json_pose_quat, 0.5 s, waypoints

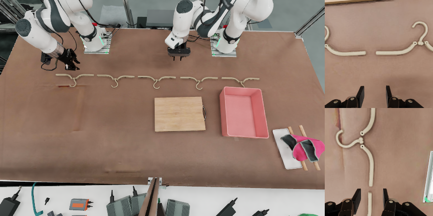R 285 -537 140, -16 4 -99, -99 -3 16, 41. L 228 122 152, 0 0 -100, -3 -100 0, 41. Camera 839 27 932, -32 0 -95, -1 100 0
{"right": {"position": [0.285, -0.537, 0.140], "rotation": [0.042, 0.714, -0.695, -0.073], "gripper": 0.041}, "left": {"position": [0.228, 0.122, 0.152], "rotation": [0.001, -1.000, 0.016, -0.001], "gripper": 0.041}}

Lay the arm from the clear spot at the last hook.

{"right": {"position": [0.279, -0.550, 0.148], "rotation": [0.057, 0.707, -0.702, -0.057]}, "left": {"position": [0.228, 0.122, 0.151], "gripper": 0.042}}
